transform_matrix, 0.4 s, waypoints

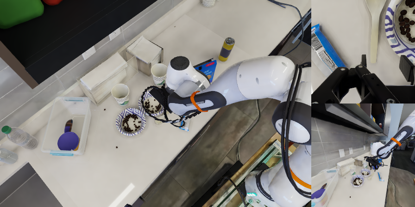R 545 59 69, 5 0 -100, 100 5 5, 52. Camera 210 430 1043, 35 -28 -89, -64 -77 -1
matrix: -0.053 0.998 0.046 0.545 0.999 0.053 -0.002 0.059 -0.004 0.046 -0.999 0.069; gripper: 0.052

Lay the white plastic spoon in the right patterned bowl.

matrix: -0.041 0.995 0.088 0.539 0.999 0.041 -0.002 0.056 -0.006 0.088 -0.996 0.007; gripper: 0.025
